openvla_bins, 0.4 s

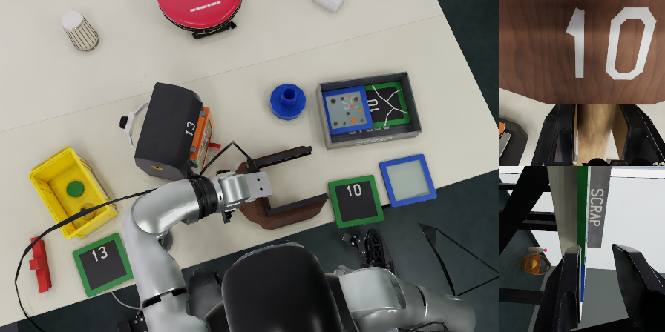R 261 145 930, -7 -95 31, -4 -31 -95, 24. L -46 77 930, -2 23 97, 28 94 -21, 22. Camera 955, 0 -24 -97

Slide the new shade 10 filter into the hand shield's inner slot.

128 130 136 141 124 140 87 128 128 128 128 128 128 0
